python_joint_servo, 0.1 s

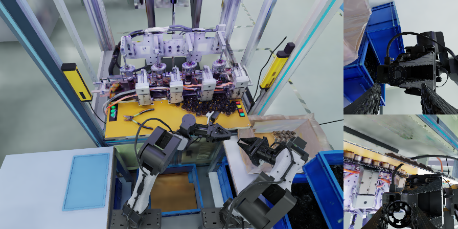R joints -48 78 55 -63 -61 82, 263 -260 278, 68 55 -48, -70 69 -19, 23. L joints -34 124 64 72 71 -90, 295 -207 280, -27 -96 7, -16 12 98, 40. Camera -96 46 1015, 57 -1 -82, -2 -100 0
right.servo_j([-0.846, 1.369, 0.965, -1.094, -1.060, 1.437])
right.gripper.move(0.023)
left.servo_j([-0.602, 2.168, 1.118, 1.261, 1.233, -1.577])
left.gripper.move(0.040)

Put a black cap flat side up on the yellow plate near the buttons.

right.servo_j([-0.847, 1.371, 0.992, -1.087, -1.114, 1.430])
right.gripper.move(0.019)
left.servo_j([-0.605, 2.176, 1.130, 1.268, 1.233, -1.578])
left.gripper.move(0.039)
